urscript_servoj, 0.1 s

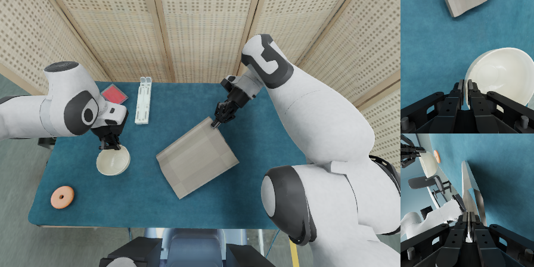R joints 5 55 -5 -65 44 69 -77, 566 -56 162, -67 59 -45, 9 -54 -84, 3. L joints 8 9 -1 -129 2 123 48, 460 318 141, -27 -2 -96, -96 -6 28, 6. Camera 285 -9 759, 37 2 -93, 7 -100 1
servoj([0.0955, 0.9559, -0.0957, -1.1402, 0.7680, 1.1966, -1.3475]) # right
rq_move(245) # right
servoj([0.1476, 0.1658, -0.0093, -2.2511, 0.0278, 2.1382, 0.8455]) # left
rq_move(237) # left

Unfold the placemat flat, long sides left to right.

servoj([0.0984, 0.9401, -0.0953, -1.1699, 0.7703, 1.1870, -1.3369]) # right
rq_move(255) # right
rq_move(254) # left
